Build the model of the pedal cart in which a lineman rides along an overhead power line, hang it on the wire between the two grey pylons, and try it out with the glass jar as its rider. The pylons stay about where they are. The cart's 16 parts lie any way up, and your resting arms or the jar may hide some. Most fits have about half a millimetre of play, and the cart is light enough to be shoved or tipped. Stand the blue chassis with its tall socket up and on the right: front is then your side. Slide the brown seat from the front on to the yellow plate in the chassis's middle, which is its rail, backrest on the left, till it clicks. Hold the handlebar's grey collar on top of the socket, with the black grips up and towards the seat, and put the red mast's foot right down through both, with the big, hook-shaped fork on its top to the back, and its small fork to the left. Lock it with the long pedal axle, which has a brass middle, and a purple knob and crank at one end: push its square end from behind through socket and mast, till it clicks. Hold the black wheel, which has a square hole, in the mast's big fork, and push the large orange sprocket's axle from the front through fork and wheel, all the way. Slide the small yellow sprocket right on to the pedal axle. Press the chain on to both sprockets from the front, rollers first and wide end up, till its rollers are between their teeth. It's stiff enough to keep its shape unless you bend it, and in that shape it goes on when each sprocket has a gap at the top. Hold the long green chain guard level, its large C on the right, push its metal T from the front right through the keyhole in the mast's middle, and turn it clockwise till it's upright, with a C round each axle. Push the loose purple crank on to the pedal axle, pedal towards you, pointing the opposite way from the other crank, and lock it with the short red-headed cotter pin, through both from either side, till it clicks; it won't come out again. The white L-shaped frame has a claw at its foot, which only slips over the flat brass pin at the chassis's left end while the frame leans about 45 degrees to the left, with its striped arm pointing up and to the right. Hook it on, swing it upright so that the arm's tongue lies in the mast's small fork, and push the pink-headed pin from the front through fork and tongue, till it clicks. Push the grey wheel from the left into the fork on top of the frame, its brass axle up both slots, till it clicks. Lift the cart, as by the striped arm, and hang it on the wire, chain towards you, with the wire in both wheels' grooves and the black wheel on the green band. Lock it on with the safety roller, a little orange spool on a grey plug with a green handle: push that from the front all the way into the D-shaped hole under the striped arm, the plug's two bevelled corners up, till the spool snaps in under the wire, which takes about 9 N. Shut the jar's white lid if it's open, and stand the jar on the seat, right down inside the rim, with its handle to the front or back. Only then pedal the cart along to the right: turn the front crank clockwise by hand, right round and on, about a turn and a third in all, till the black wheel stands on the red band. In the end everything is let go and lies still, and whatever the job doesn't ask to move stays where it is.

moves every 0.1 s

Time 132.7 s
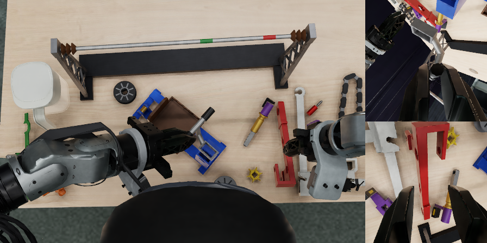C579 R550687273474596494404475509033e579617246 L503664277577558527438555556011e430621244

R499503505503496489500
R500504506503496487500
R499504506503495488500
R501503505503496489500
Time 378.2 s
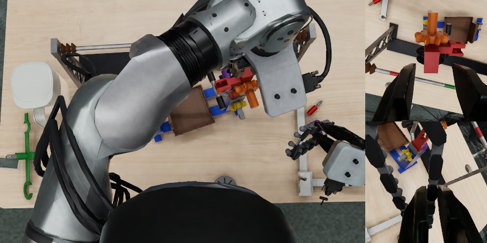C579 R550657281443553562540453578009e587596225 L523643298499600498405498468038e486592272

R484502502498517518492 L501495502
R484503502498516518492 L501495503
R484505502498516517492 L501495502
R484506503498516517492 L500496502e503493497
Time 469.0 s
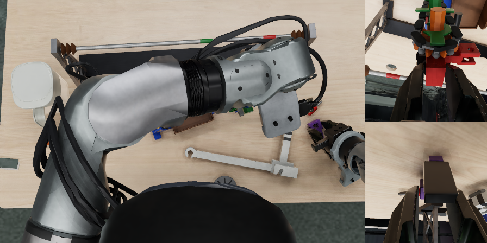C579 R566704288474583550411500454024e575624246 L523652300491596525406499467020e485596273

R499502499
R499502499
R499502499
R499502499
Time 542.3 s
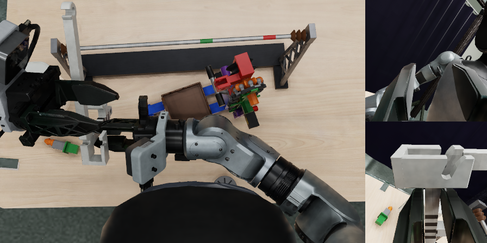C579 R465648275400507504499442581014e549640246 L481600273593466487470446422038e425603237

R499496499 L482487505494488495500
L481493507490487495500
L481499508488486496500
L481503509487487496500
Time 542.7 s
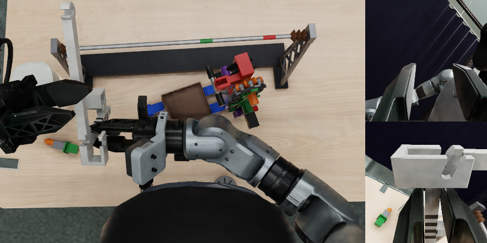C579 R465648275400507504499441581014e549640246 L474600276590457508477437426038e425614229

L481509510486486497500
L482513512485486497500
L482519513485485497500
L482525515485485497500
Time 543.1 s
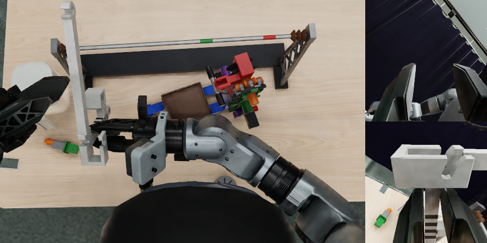C579 R465647275400507504499441581014e549640246 L467605281582454533485426434038e429626224

L484531517488486497500
L487531517492489497500
L491531516494491498500e516521504
L495525511495494499500e515520505
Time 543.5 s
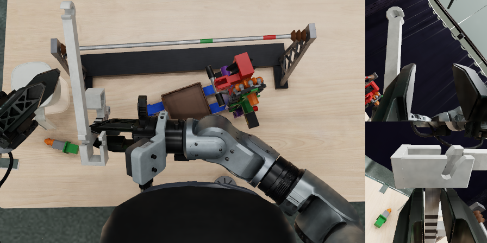C579 R465647275400507504499441581014e549640246 L462615287572452549489421439038e433633222

L497521508496496500500
L498518507497498503500
L500515506498499501500
L502514505e507507506
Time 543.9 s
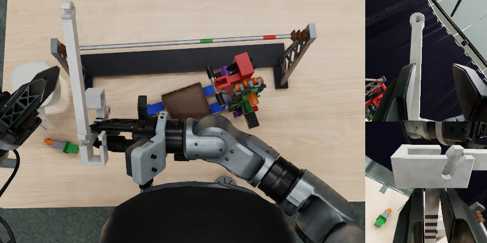C579 R465647275400507504499441581014e549640246 L461620290569452554492420440038e437637223

L502512503499500501500e507507505
L501508502
L501507502
L502507502499500501500
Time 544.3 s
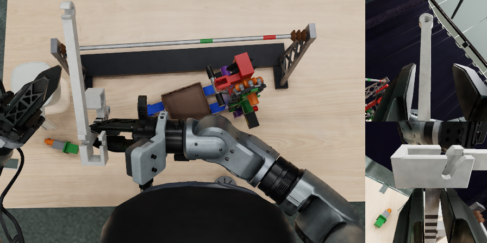C579 R465647275400507504499441581014e549640246 L460623291568452556492420440038e439639225

L502509503
L503507501
L503505501499502502500
L504502499499502502500
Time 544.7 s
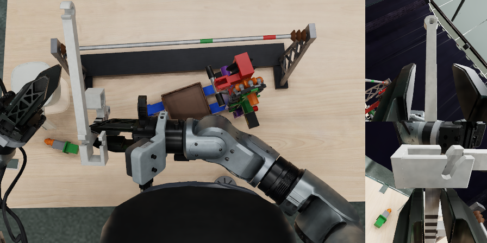C579 R465647275400507504499441581014e549640246 L460624292566451557492420440038e439639225

L504502499499502502500
L505501499499503502500
L504501499499503502500
L504502499499503502500
L504502499499502502500
L505501499499502502500
L505501499499502502500
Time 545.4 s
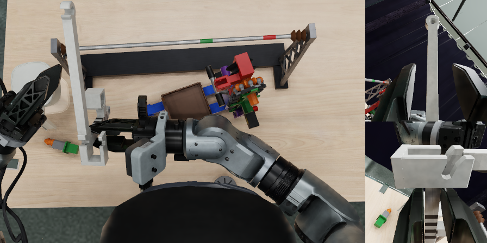C579 R465647275400507504499441581014e549640246 L460625292567452557493420441038e440639225

L504501499500503501500
L503501498
L503501499499502502500
L504501499499502502500
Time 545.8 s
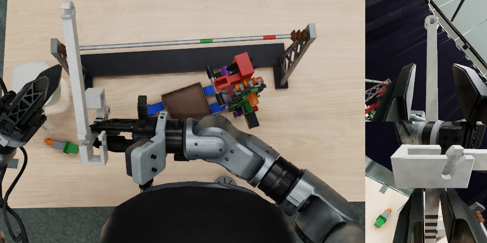C579 R465647275400507504499441581014e549640246 L460625292566451557492420440038e440639225

L504501499499502502500
L504500498499503502500
L504500498499502502500
L504500498
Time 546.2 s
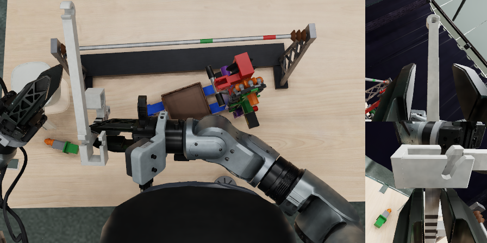C579 R465647275400507504499441581014e549640246 L460625292567452557493420441038e440639225

L503500498
L503500499
L503500499
L508498503500503501500
L513496506500504501500
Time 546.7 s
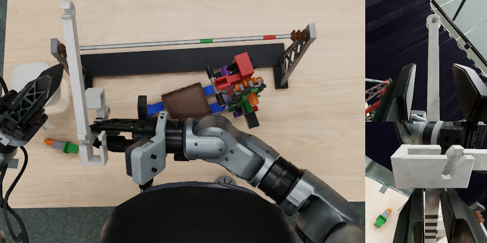C579 R465647275400507504499441581014e549640246 L461624293567452557493420441038e440639225

L512496505500504501500
L513496504499503501500
L513496504499503502500
L514494504500504502500
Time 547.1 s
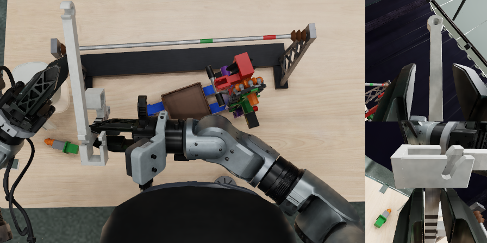C579 R465647275400507504499441581014e549640246 L463623295567452557493420441038e441640227

L513495503500504502500
L512496502499504501500
L511496502499503501500
L511496502500503501500e506504507
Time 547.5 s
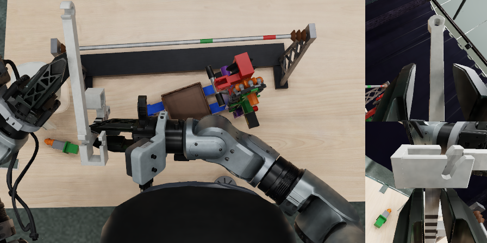C579 R465647275400507504499441581014e549640246 L466622296568452556492420441038e442641229

L510497501500503501500e506504507
L508498501500503502500
L506499500500502503500
L505500499500502503500
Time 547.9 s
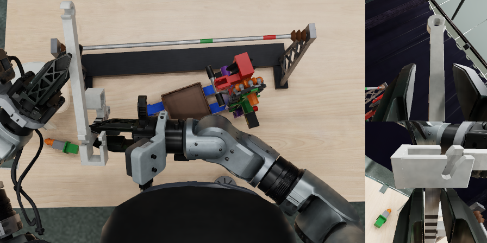C579 R465647275400507504499441581014e549640246 L467621297567452556491420441038e444642230

L505500499500502503461
L504500499500502503461
L504500499500502503476
L504501499500502503486
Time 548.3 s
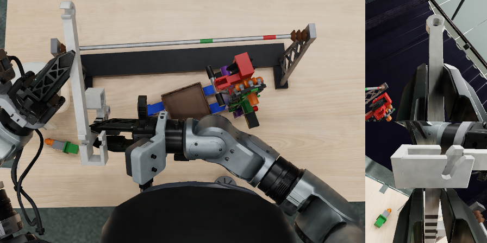C579 R465647275400507504499441581014e549640246 L467621297567452556491420441014e444642230

L504501499500502503486
L504500499500502503486
L504500499500502502490
L505500499500502503490
L504500499500502503490
L504500499500502503490
L504501499500503502490
L504501499500503502490
L504501499500502502490
L504500498500502503490
L504500498500502503490
L502500499500501501490
R500501500 L499501500500500500490
R500501500500500500519
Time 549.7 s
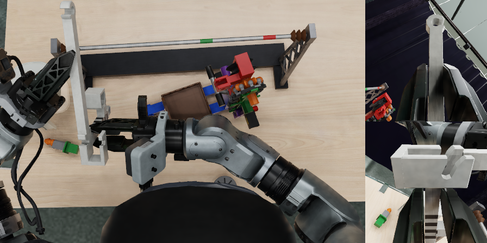C579 R465647275400506504499441581016e549640246 L467621297567451556491420441014e444642230

R500501500500500500519
R500502500499501499514 L502501499
R500504501 L503500498
R500504501 L503500499
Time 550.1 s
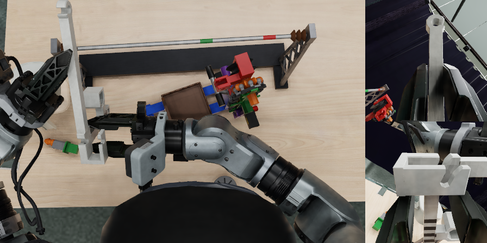C579 R465646275400505503500441581031e549640246 L466621298566451557491420441014e444642230

R501505501 L503500499
R501505501 L503500499
R502505501 L503500499
R503505501 L503500498
R507505501 L503500498
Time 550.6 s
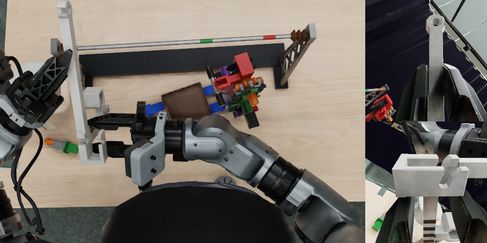C579 R465646275400505503500441580031e549640246 L466621298566451557491420441014e444642230

R512505501 L503500499
R517505501 L503500499
R521503500 L503500499
R519502500 L503500499
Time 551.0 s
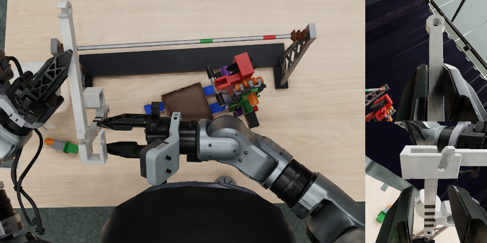C579 R471646275400506504500441581031e553640245 L466621298566451557491420441014e444642230

R516501500 L503500499
R509502500 L503500499e504502503
R505503501 L503500499e504502503
R503506502 L502499499
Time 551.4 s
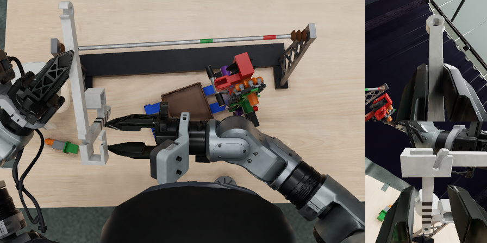C579 R473645274400504503500441581031e555640244 L467621297567451556491420441014e445643231

R503506501 L502499499
R510502505503500497500 L502498499
R518499508507498496500 L502498499
R527493512512496493500 L506508500497501507490
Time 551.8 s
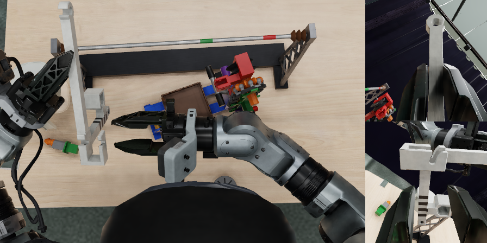C579 R476644276400507501497436577031e558638245 L467622297567452557492419441014e445643231

R532488514515495491500 L510517501493502514490
R523491511511497493500 L509516500494502513490
R522490510511496493500 L510519499492503514490
R525490512513495491500 L511523498490503516490
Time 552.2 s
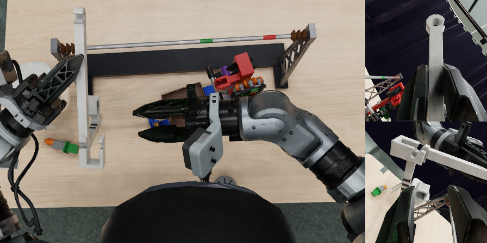C579 R484641278401514497487427567031e563634248 L468626298572464559502415447014e443642230

R530488514517494489500 L511528497488504520490
R528488513517494489500 L509530496488505521490
R527490513517494489500 L507531494489506521490
R527491514517494489500 L506531493489506521490
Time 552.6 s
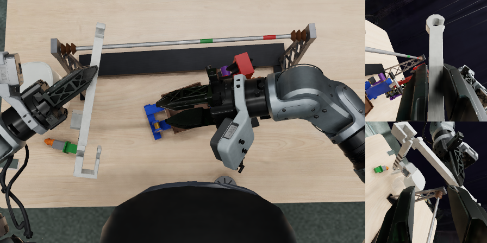C579 R494636281405530490469415543031e568625253 L471637297581494558523412459014e439639229

R526493513517495489500 L503531491490506522490
R525493513517495488500 L501531490490507522490
R524494512517495488500 L499531489491508522490
R523496513518496488500 L497530488491508522490
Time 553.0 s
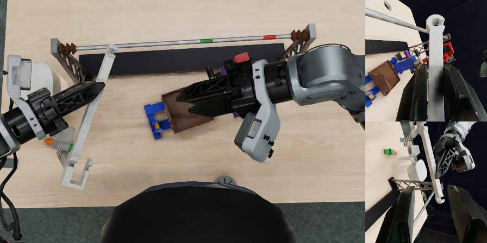C579 R500633283410542488456413523031e570619256 L471646294583518552540415466014e436636230

R523498513518497488500 L495528488493509522490
R522498513519497488500 L493527488494509522490
R521498513519497488500 L491526488495510522490
R520499513519498488500 L489525488496511522490
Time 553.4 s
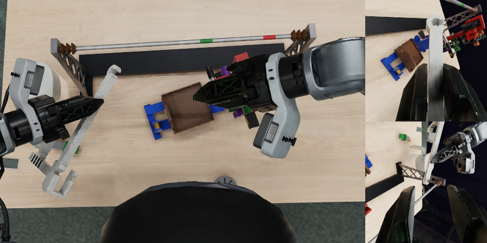C579 R507632284419557492443418496031e572614258 L468657289579546540559427467014e432631231

R520500513519499488511e504495499 L486523488497511522490
R519500512520500487511e504497497 L485522488498511521490
R518500511521501488506 L484520488499512521490
R518503511521501488500 L482519489499513521490
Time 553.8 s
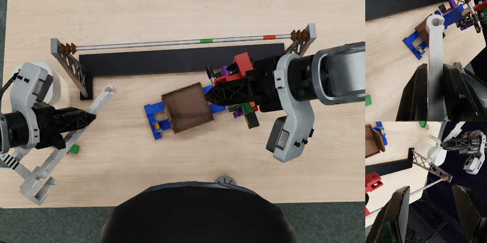C579 R511632285426568501434429477042e573613257 L464664285572563529569439461014e430627232

R518504512521503487500 L481517490501514521490
R518505513521504487500 L479515491502514521490
R517506513520505487500 L479513491503514520490
R517506514520506488500 L478512492503515520490
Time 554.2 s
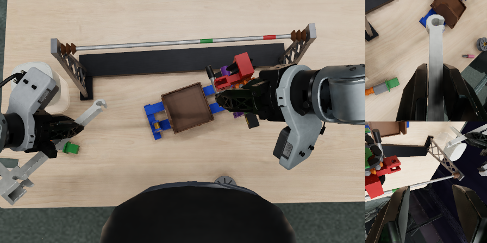C579 R516635287438576520424449459042e574615254 L457669281558579519573459446014e427621232

R517507514520508488500 L478510493504515519490
R517508514521509488500 L478509495505515519490
R516509514521511487500 L479507497507516518490
R517510514520512487500 L479505498507516518490
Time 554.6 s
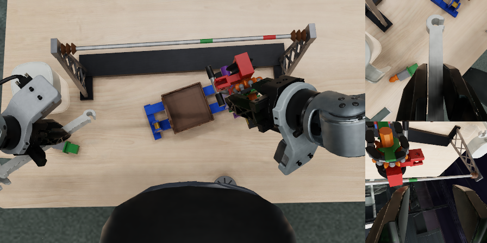C579 R520640289451577541416471454042e575620250 L451672279544589514568477431014e426617232

R517511515519513487500 L479503500508517517490
R518511515519514487500 L480502501509517517490
R516509514515513489500 L482501503510517516490
R515508512512511491500 L484499505511517516490
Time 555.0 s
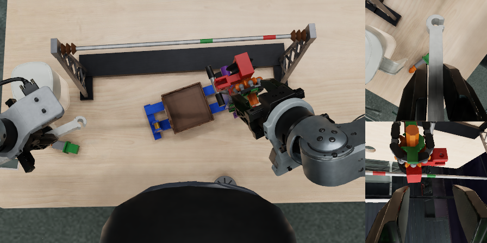C579 R523643292466572560409491459042e573626246 L446674278532594515555495417014e424613230

R512507509507509494500 L486498507512517516490
R511506507505508495500 L487497507513517515490
R508503506503506497500 L490497509514517514490
R507503504501504498500 L492495511514517513490
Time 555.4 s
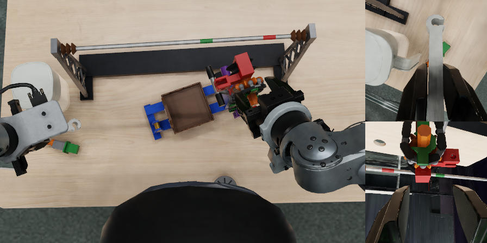C579 R524644293472570566407498463042e572628245 L443674279522595522536513408014e424610229

R506503503500504499500 L495493515516517513490
R506503503499504499500 L496494513515517513490
R506502503499504500500e505494499 L499494513516517513490
R506502503499504500500e506494499 L502495513516517512490
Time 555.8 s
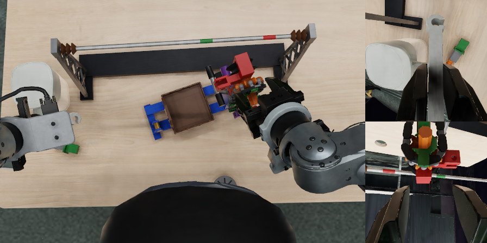C579 R525645293473570566407498463042e573627245 L443673283516592535515532407014e424608228

R506501504500503500500 L505497511515517512490e500503496
R505501504500503500500 L507498511516517512490e500505496
R507501505501504499500 L510499510516517511490
R507501505501504499500 L512500510516517511490
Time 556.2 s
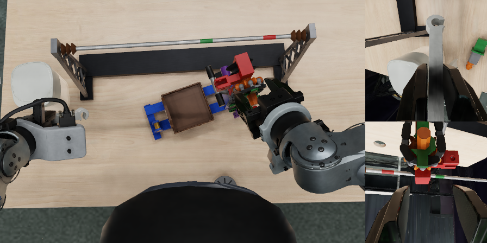C579 R524645293472570566407498463042e573627245 L446673286514587548493549413014e424610227

R507501505500504499500 L516501509516517511490
R506501504500504499500 L518501508517516511490
R506501503499504499500 L520503506517516511490
R506501504500504500500 L522504506517516511490
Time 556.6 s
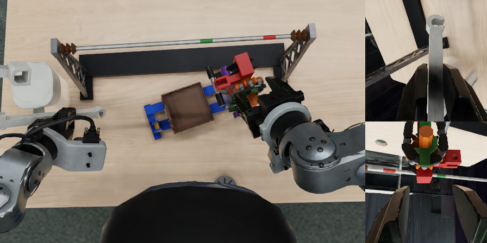C579 R524645293473570566407499463042e573627245 L454675288516578560472562427014e425616226

R506501503499503500500 L525506505518516512490
R507501504500503500500 L527508503518515512490
R507501504500504499500 L529510501518515513490
R507501504500504499500 L529511499518515513490
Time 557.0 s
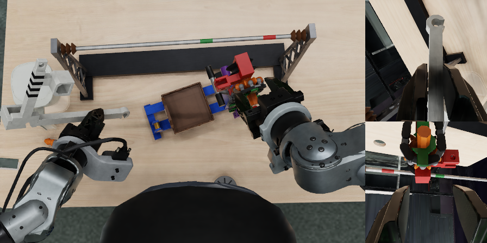C579 R524645293472570566407498463042e573626245 L465679288520567571453570446014e428625226

R507502504500504499500 L518507499512510510490
R506502504500503500500 L516506498511508509490
R506502504500503500500 L516506498510508508490
R506501504500504499500 L519507497510508508490
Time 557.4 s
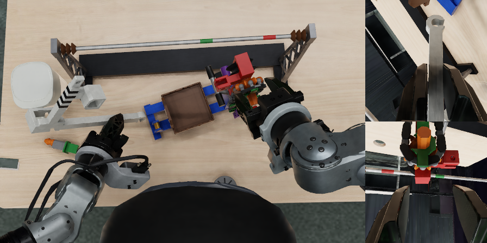C579 R524645293472570566407498462042e573627245 L471682287521561576442571459014e433632225

R507501504500504499500 L514505498509507507490
R506501504500504499500 L513504498508506505490
R505501503499504500500 L510503498507505504490
R505502503499504500500 L510502498506505504490
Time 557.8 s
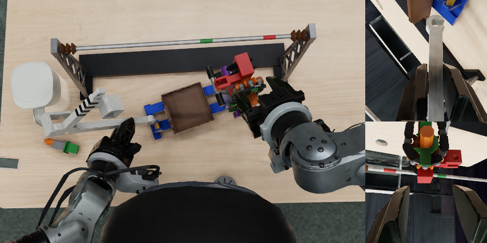C579 R525645293473570566407499463042e573626245 L475685287523557579437570467014e436635225

R505501503499503500500 L508501499505504504490
R505501504500503500500e505495499 L508501499505504503490
R506501504500503500500 L508501498505503503490
R506501504500504500500 L509501498505503503490
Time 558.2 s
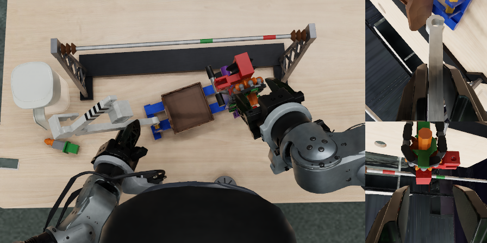C579 R524645293472570566407498463042e574626245 L478686286523555581434570472014e437637225

R506501504500504500500 L507499499504503502490
R506501504500504499500 L504499499503503501490
R506501504500504499500 L503498500502502501490
R506501504500504499500 L502498499
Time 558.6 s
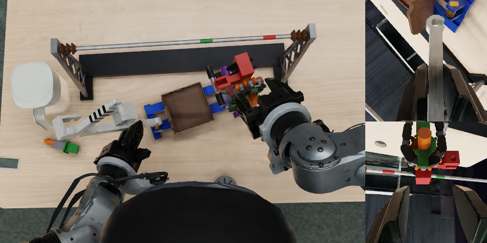C579 R524645293473570566407498463042e574625245 L479686286523554581433569473014e438638224

R506500505500503500500 L502498499
R506500505500503500500 L503497499
R507500505501503500500 L503497499
R508500505501504499500 L503497499
